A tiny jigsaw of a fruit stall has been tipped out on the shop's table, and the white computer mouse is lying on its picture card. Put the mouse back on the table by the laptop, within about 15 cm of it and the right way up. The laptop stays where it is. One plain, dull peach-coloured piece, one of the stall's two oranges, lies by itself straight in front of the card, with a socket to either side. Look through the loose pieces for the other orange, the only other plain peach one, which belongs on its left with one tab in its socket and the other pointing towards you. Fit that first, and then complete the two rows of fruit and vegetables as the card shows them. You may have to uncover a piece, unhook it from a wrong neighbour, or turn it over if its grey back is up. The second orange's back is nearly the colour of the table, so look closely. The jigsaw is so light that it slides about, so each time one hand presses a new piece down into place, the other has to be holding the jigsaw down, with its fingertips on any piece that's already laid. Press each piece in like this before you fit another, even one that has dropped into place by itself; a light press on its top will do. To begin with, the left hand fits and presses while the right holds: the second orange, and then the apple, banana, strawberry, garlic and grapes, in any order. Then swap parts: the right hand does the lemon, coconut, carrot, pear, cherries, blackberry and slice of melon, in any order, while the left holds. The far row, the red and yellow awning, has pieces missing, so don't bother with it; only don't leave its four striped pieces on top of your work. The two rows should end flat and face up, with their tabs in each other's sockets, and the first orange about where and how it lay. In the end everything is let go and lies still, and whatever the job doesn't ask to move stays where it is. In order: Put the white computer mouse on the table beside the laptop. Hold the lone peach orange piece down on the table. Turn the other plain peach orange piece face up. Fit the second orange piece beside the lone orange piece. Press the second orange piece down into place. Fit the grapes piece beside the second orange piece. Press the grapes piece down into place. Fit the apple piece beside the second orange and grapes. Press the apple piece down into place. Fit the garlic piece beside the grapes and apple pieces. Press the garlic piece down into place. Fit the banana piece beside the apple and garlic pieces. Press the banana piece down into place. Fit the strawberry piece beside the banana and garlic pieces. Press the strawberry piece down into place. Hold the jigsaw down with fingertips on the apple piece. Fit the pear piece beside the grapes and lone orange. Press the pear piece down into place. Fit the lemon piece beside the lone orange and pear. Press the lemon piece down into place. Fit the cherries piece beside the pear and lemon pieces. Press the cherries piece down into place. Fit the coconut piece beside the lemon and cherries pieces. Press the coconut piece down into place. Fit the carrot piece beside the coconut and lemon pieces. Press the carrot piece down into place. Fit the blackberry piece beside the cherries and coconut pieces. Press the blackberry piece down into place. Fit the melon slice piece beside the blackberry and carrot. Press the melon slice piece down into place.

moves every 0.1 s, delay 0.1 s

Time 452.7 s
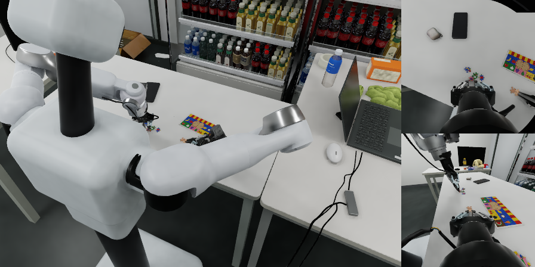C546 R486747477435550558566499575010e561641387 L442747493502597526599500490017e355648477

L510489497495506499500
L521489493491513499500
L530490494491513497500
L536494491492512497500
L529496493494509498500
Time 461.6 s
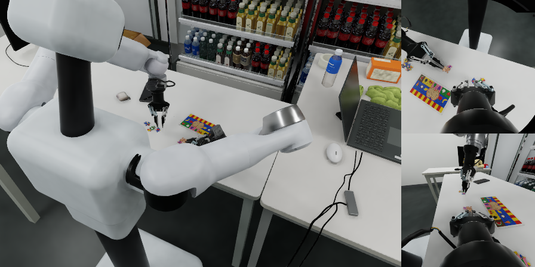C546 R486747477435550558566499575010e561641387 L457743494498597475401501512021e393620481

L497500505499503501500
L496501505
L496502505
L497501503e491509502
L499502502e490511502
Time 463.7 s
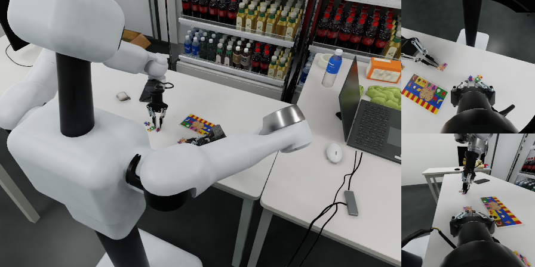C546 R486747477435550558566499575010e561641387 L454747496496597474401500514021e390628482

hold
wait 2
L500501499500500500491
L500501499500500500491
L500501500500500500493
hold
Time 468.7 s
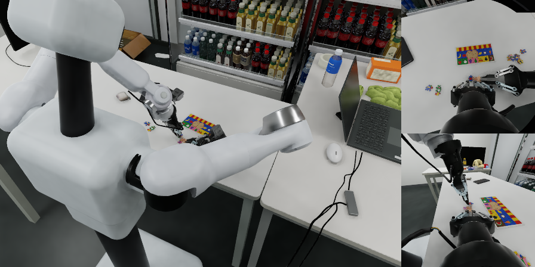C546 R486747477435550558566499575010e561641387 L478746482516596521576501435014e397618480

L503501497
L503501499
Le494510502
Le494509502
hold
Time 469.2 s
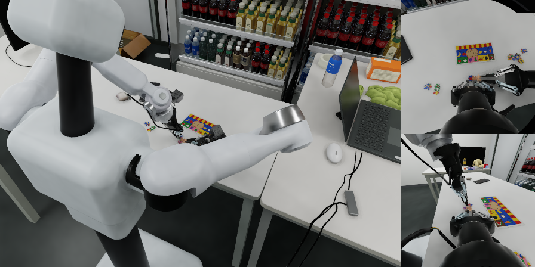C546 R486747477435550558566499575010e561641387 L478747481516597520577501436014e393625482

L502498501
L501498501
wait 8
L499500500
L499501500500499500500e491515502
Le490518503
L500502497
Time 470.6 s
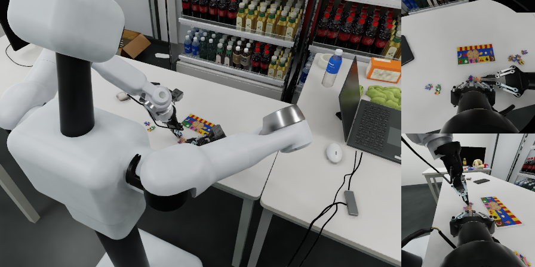C546 R486747477435550558566499575010e561641387 L478747482516596521577501436014e391628482

hold
hold
hold
hold
hold
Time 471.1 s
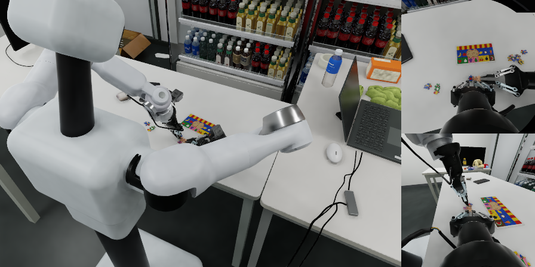C546 R486747477435550558566499575010e561641387 L478747481517596520577500436014e390630483

hold
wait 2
L500500499
L500501499
hold
Le497506501
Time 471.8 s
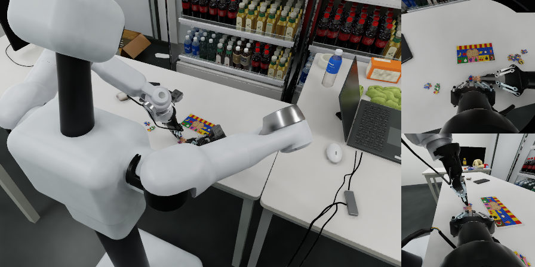C546 R486747477435550558566499575010e561641387 L478747481516597520577500436014e389631483

Le497506501
hold
hold
hold
L500500500500500501505
L500500500500500501505
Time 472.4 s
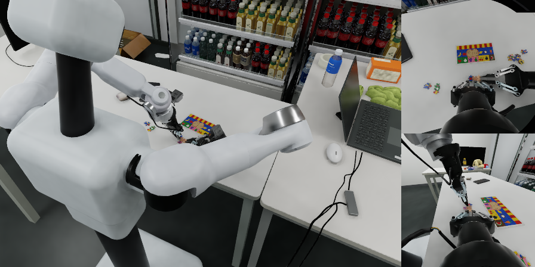C546 R486747477435550558566499575010e561641387 L478747481516597520577500437014e389632483

hold
hold
hold
hold
L500496500
L500492500
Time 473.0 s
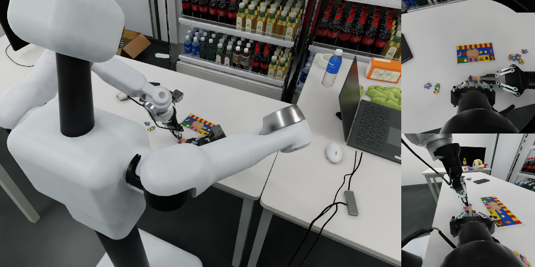C546 R486747477435550558566499575010e561641387 L478747481516597520577501437018e389632483

L502495503500500499488
L504499505500500499488e494513501
L504502506500500500493e495517501
L503502503
L501502502
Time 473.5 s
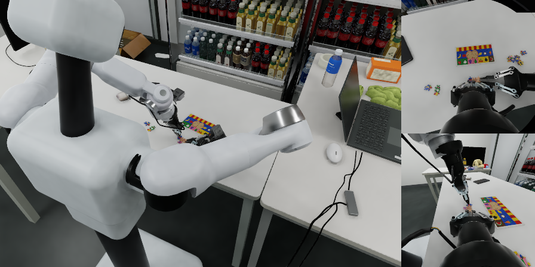C546 R486747477435550558566499575010e561641387 L479746482516597520577501436003e387635483

L500503501
L499504501e496511500
L499504501e495513500
L499504500
L499503500
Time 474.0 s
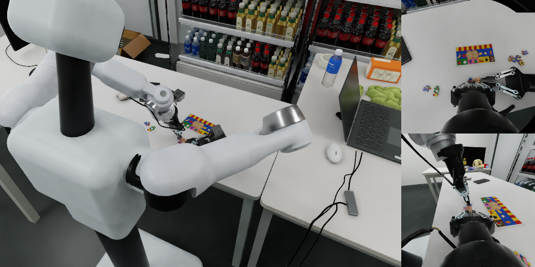C546 R486747477435550558566499575010e561641387 L480747482516597520577501436003e387639483

L498502500
L498502500
L498501500
L498501500
L498501500
L499501500
L499501499
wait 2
L503495503500500499500
L506489506501500498500
L493486510501506499522
L480486512500512500522
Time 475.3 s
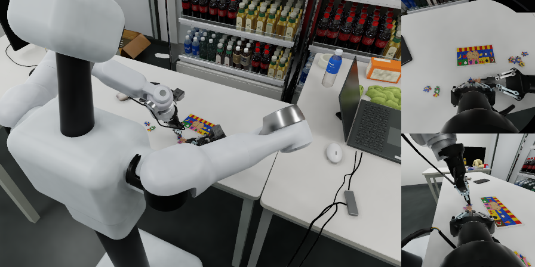C546 R486747477435550558566499575010e561641387 L479746483517596520576500435006e384638483

L468491514500511501516e458493496
L466494513500509500500e459495495
L467495511500508500500
L479495508500505500500
L480497508500506500500
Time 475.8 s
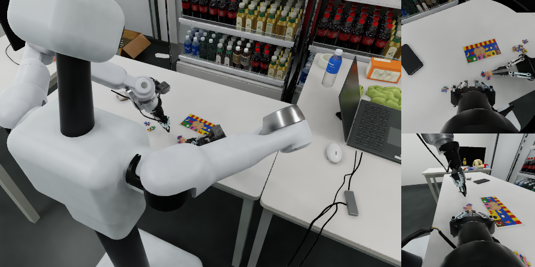C546 R486747477435550558566499575010e561641387 L464743490520597517564500423025e366634481

L475497510500508500500e477483492
L471499512500506500500e478480492
L477498510501506500500
L481499508500506500500
L486499506500507500500e493485495
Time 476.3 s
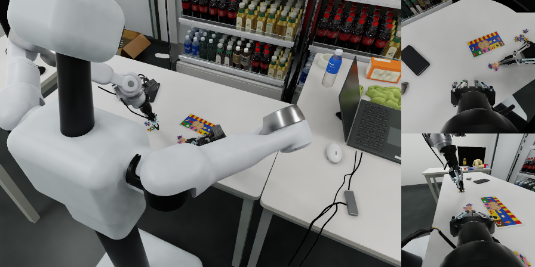C546 R486747477435550558566499575010e561641387 L452743494522597514553500415025e356629477

L489499506501506500500e499480497
L490499507501505501500
L493499505500504500500
L496498505
L496499505e510480500
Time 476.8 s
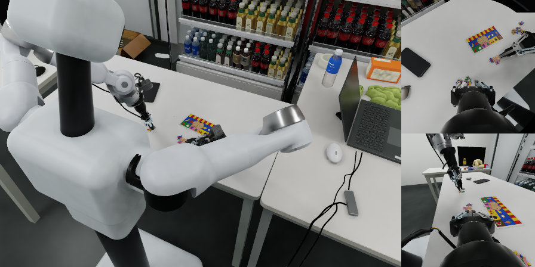C546 R486747477435550558566499575010e561641387 L447744495523597511545499411025e353624476

L496500505e514476501
L495500506
L497501504
L501501502e515485501
L502500502e515485501
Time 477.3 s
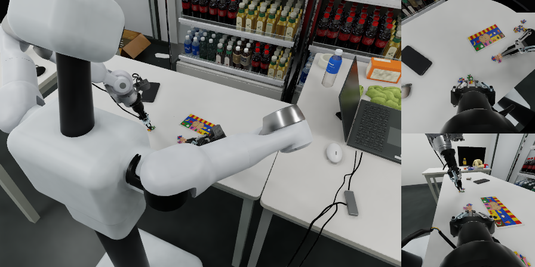C546 R486747477435550558566499575010e561641387 L445745495523597511545499411025e356619476

L500498504
L501498503
L502497503
L502498502
L502498502
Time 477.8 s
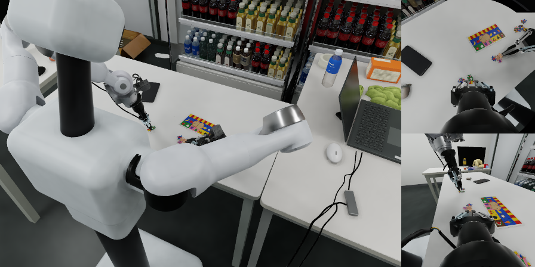C546 R486747477435550558566499575010e561641387 L445745496523597511545499411025e359616476

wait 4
L500501500
hold
Le514486500
Le518482500
L497501502
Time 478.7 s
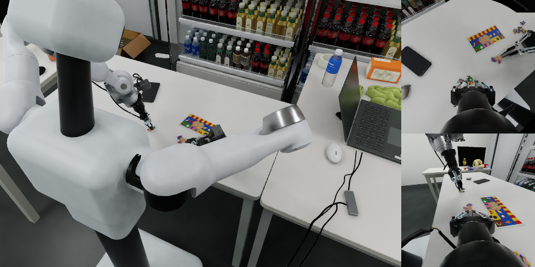C546 R486747477435550558566499575010e561641387 L446745496523597511545499411025e362613476

L498502500
Le515487499
L501500501e519483499
L499500502501499501500
hold
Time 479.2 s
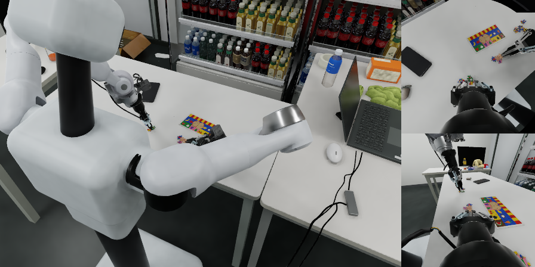C546 R486747477435550558566499575010e561641387 L446745496523597511545500411025e366609476

L501502500
L501504499e516490500
L500504499e516490500
L498503501
L499501502
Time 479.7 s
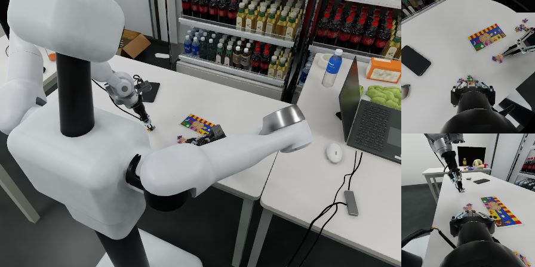C546 R486747477435550558566499575010e561641387 L446747496523597512546500411025e370607476

hold
hold
hold
hold
hold
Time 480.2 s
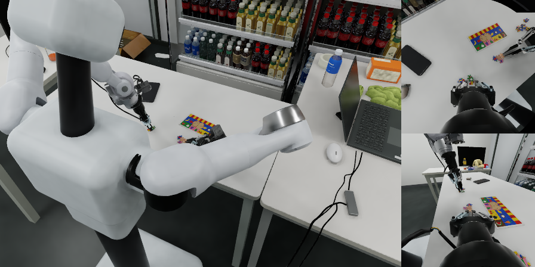C546 R486747477435550558566499575010e561641387 L446747496522597512546500411025e371607476

hold
hold
L500500500500500500490
L500500500500500500490
L500500500500500500493
hold
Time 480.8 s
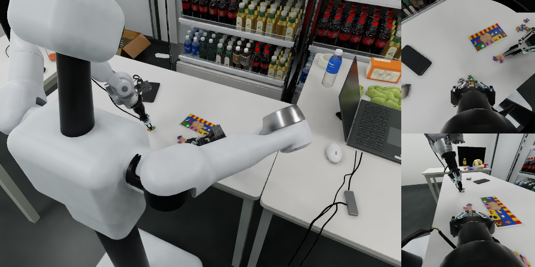C546 R486747477435550558566499575010e561641387 L446747496522597512546500411017e371606476

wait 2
L500496500
L500491500
L511489493497505500500
L521491486494510501500
L530493486495510501500e534490500
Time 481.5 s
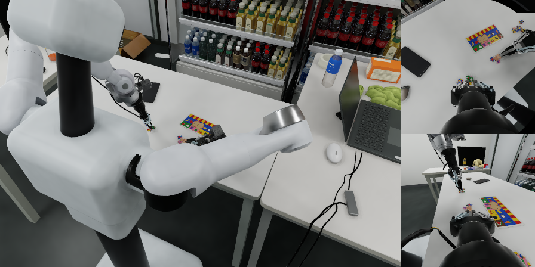C546 R486747477435550558566499575010e561641387 L448744494522597507542497409017e373604475

L533496486496508501500e539491500
L531499485496508501500
L517500492503527500500
L506501498510547499500
L498502500511551500500e517491495
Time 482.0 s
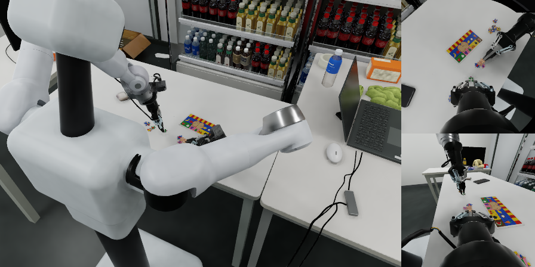C546 R486747477435550558566499575010e561641387 L461743488522597498507497400017e387602475

L497501502512551500500e517491495
L511501495505532500500
L521503488498512501500
L527503487497507500500
L521502489497505500500e504514506
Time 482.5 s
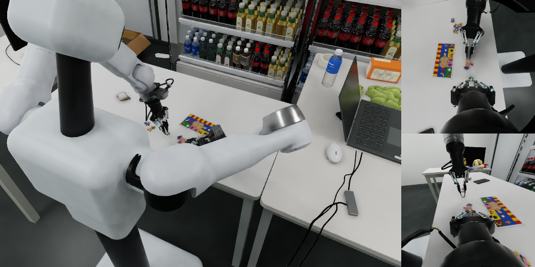C546 R486747477435550558566499575010e561641387 L466743485521598494449506414017e396600474

L517503492497505500500e499517508
L515503493496505499500
L512502495497504499500
L510502496498504499500
L509502495498504499500
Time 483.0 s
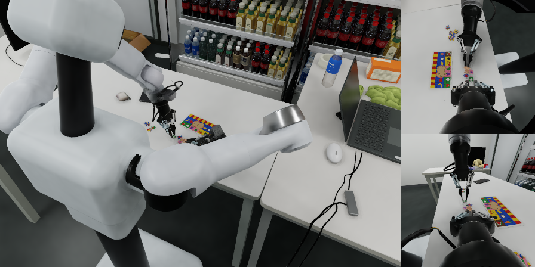C546 R486747477435550558566499575010e561641387 L473745481520597487442501418017e398606476

L505502497e495511505
L505502498e493512505
L506503497
L506503497
L503503498
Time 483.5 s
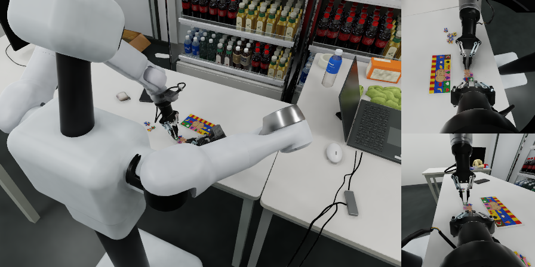C546 R486747477435550558566499575010e561641387 L475746480520597485440500420017e398609477

L502503499
L501503500e495507503
Le495507503
hold
hold
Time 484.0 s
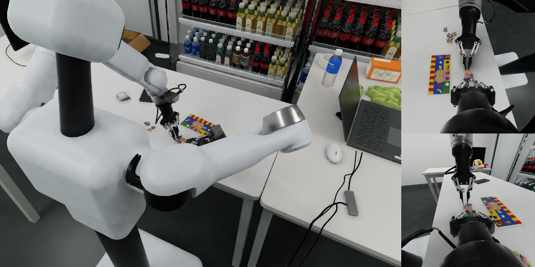C546 R486747477435550558566499575010e561641387 L476747479520597485440500420017e398611478

hold
hold
hold
hold
hold
L499500500
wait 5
L499500499499499500500
L499501498
hold
hold
hold
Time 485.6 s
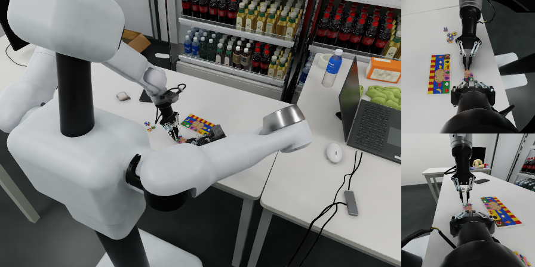C546 R486747477435550558566499575010e561641387 L476747479520597485440500420017e397612478

hold
L500500500500500500505
L500500500500500500505
hold
hold
hold
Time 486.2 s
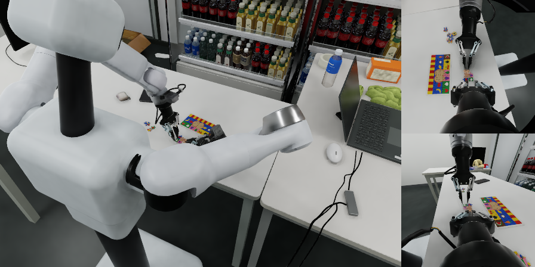C546 R486747477435550558566499575010e561641387 L475747479520597485440500420021e397611478

hold
L500496500
L500492500
L503495499500500500485
L505500499500500500485
L504503498500500500490
L503503499e496508503
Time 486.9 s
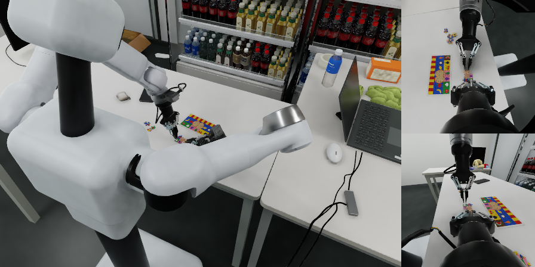C546 R486747477435550558566499575010e561641387 L476746478520597484441499419005e397611478

L502502500e495508503
L502502500
L501503501
L500504501
L499503500
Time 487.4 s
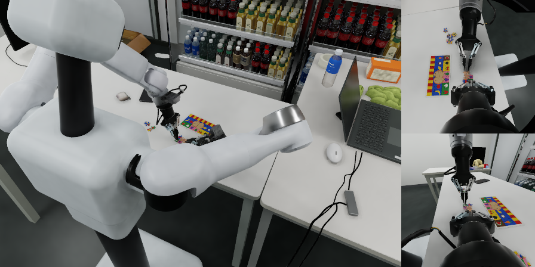C546 R486747477435550558566499575010e561641387 L477747478520597484441499419004e396613479

L499502501
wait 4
L503495504501500499500
L507488507502500498500
L495487513505494501533
L483488517508489505533
L473492516507489506524
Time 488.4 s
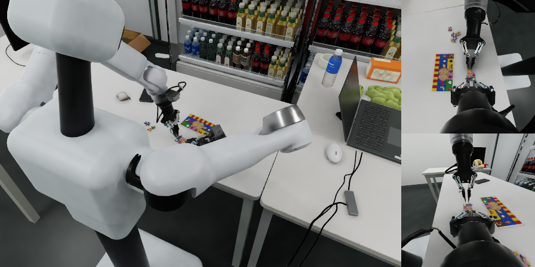C546 R486747477435550558566499575010e561641387 L475745482520598491446503416020e394612478

L470494517506490505507
L470496518505491504500
L484497509499472502500
L495498502494452500500e480512504
L502498496492447498500e491507502
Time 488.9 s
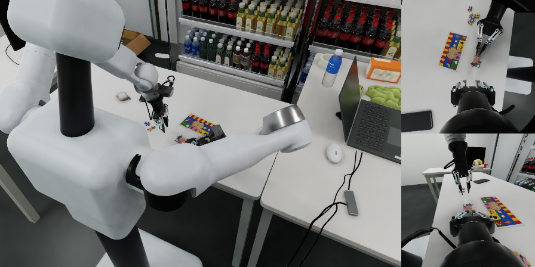C546 R486747477435550558566499575010e561641387 L463743490514599502481505402035e386609478

L502498497492447498500
L500498499492443499500
L499499498490439499500
L499498497490436499500e498506502
L498499498490434500500e450586510
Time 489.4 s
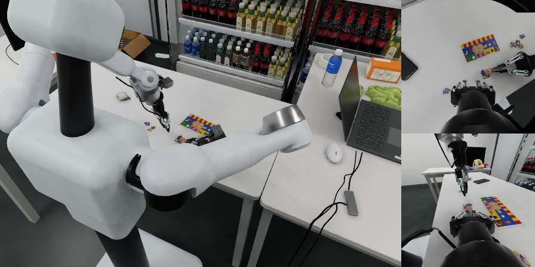C546 R486747477435550558566499575010e561641387 L464743490515599502565492425035e381615479

L485499505496454501500
L472498510498469501500e446567499
L475495516503486501500e464535494
L480496515506491500500
L478498515506492501500
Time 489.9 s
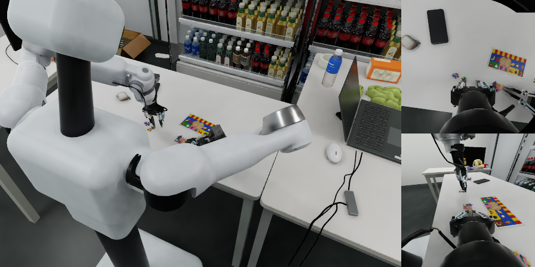C546 R486747477435550558566499575010e561641387 L453743497509599511596494473035e363637480

L479499514505493502500e482514494
L484499511504495501500e484517494
L489500507504494500500
L491499508505493500500
L493499505504494500500
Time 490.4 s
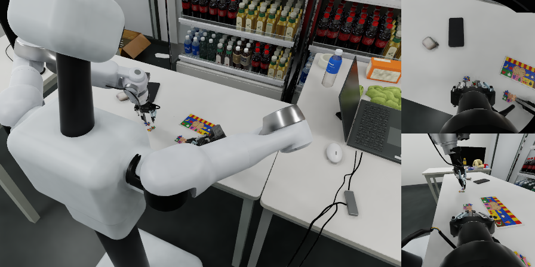C546 R486747477435550558566499575010e561641387 L444743503504598521599499485035e356642478

L493500504503496501500
L495501504503497501500e497509498
L498500502e497510498
L499500501
L498500504
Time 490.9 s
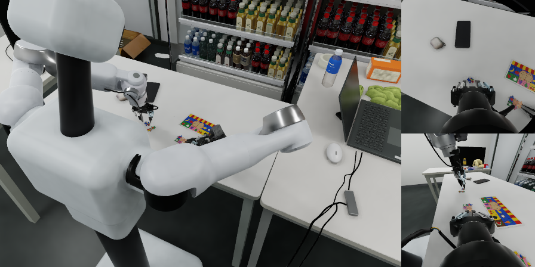C546 R486747477435550558566499575010e561641387 L440744505501597526600501491035e354645477

L498500503
L500501502
L502502501
L502502501
L502500501
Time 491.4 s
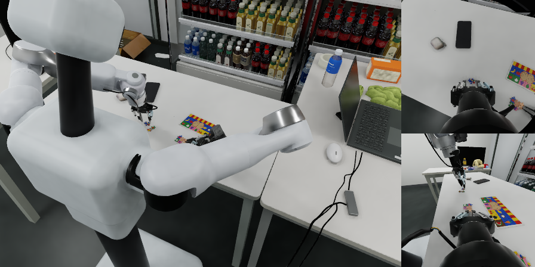C546 R486747477435550558566499575010e561641387 L439745506501597526600501491035e353645477

L502499501
L502499500
L502499500
L502499500
hold
L501501501
L501503501
L500505501
L499507500
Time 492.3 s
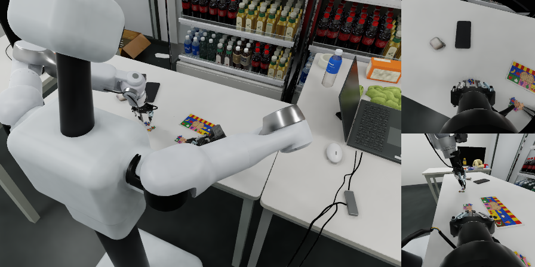C546 R486747477435550558566499575010e561641387 L440745506502597526600500491035e354645477

L499505499
L500502499
hold
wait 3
L500500500500501500491
L500500500500501500491
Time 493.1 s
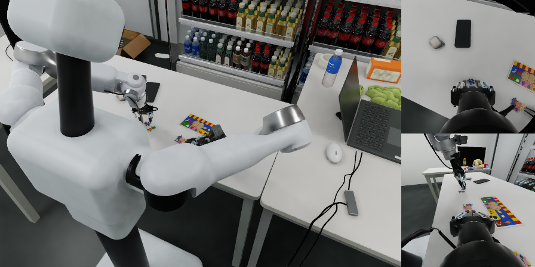C546 R486747477435550558566499575010e561641387 L440747506502597526600501491034e354646477

L499500500500500500493
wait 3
L500496500
L500491500
L510489494495506499500
L521488489491512498500
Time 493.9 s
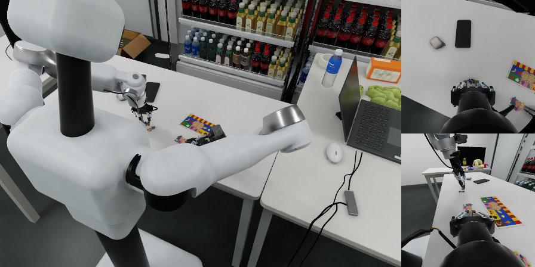C546 R486747477435550558566499575010e561641387 L440746505502597524599501489028e354646477

L529491489492512497500
L534494487493511496500e514511504
L529497487493509497500e513514503
L515498494498527501500
L505498500504547504500
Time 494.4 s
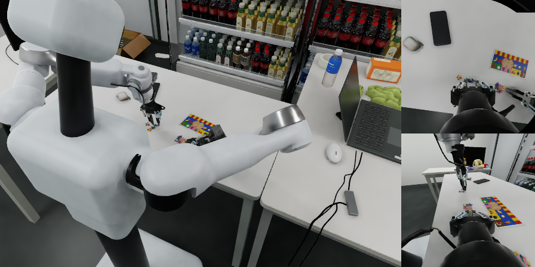C546 R486747477435550558566499575010e561641387 L453743498510599509593494464028e359645478

L500499501506553505500
L498500500505553506500
L487498507509562509500e579366490
L472499512510570512500e563398483
L467498512510575514500e552425481
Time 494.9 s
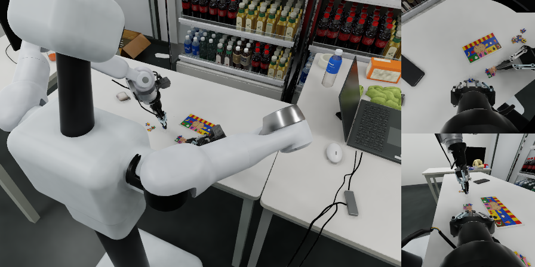C546 R486747477435550558566499575010e561641387 L462743495516598509541502409028e374620480

L468498508510577515500e547444481
L485500497504560511500e542465486
L502501488498540507500e536483492
L516500491496516501500
L525501490495508497500
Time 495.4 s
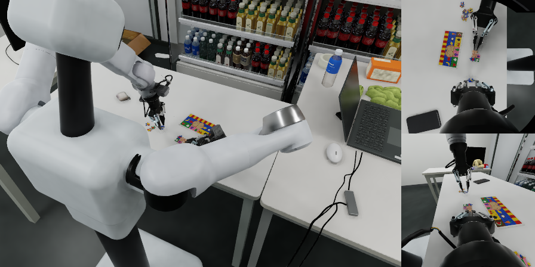C546 R486747477435550558566499575010e561641387 L460743494513599502458507409028e392602475

L526502487495508497500
L525502489496508497500
L520501492497506497500
L516502493496506497500e498514506
L513502494495507497500e496516507
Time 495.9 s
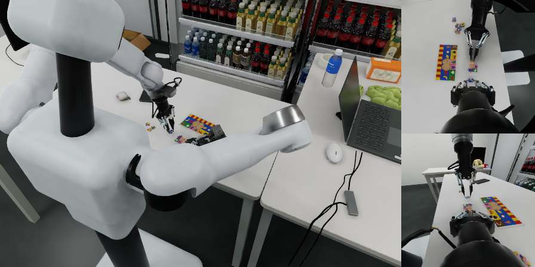C546 R486747477435550558566499575010e561641387 L470744488517598492447502415028e397606476

L512502495496505496500
L510501498497504497500
L508500497497504498500
L508501499
L508502497e499508503
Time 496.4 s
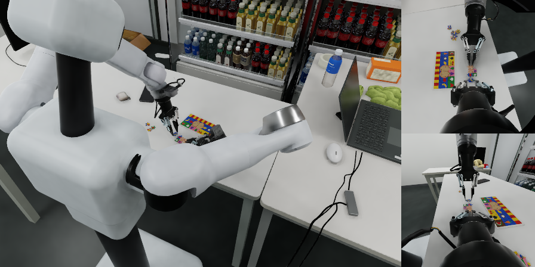C546 R486747477435550558566499575010e561641387 L474745486520597484440499420028e397611478

L506502497e497508503
L504502498
L502502501
L501502501
hold
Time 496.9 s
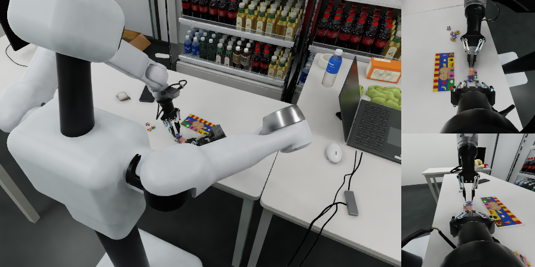C546 R486747477435550558566499575010e561641387 L476746485520597484439499421028e397613479

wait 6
L500500500
L499500501500499500500
hold
hold
hold
hold
L499500499
hold
hold
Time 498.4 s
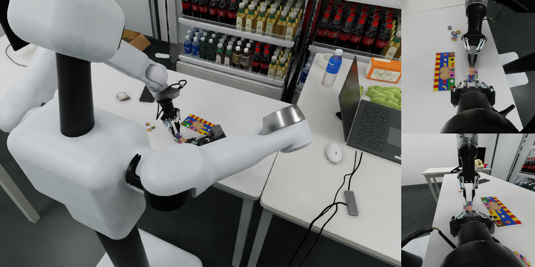C546 R486747477435550558566499575010e561641387 L476747485520597484440500420028e397614479

hold
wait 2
L499500500500500500505
L499500500500500500505
hold
hold
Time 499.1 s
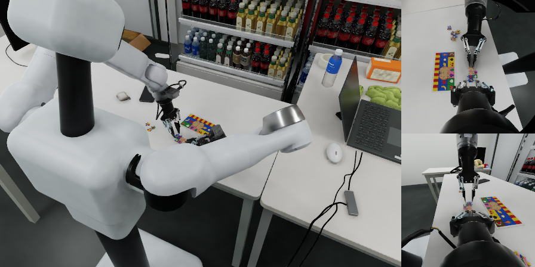C546 R486747477435550558566499575010e561641387 L476747485520597484440499420032e396613479

hold
hold
L500497500
L500493500
L501497500500500500474
L502503499500500500474
